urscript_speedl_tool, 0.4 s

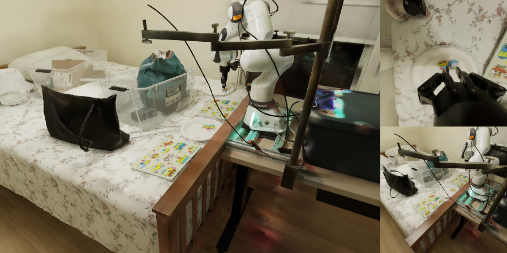R 263 659 1805, 6 100 4, -32 6 -95, 28. Camera 718, 0 49 87, 100 0 0

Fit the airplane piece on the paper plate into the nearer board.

speedl(in_tool([-0.001, 0.001, 0.029, -0.03, -0.01, 0.00]), a=5)
rq_move(173)
